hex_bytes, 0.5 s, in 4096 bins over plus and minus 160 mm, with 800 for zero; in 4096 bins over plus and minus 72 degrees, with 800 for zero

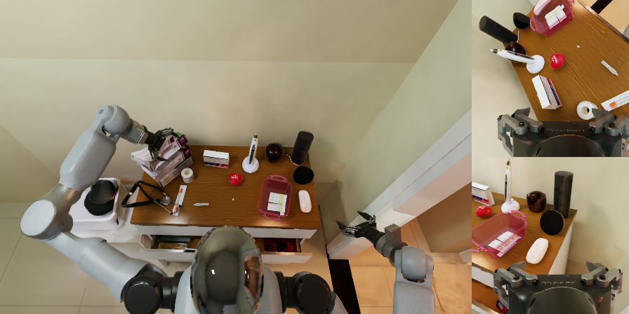R 461 1002 394, -29 60 75, 93 -1 36, 102. L -245 896 641, 53 82 20, -49 49 -72, 102. Camera 1179, 1 83 56, 100 -1 0

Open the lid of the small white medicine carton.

8008008008008008000008CD6458C673E7BA95101A
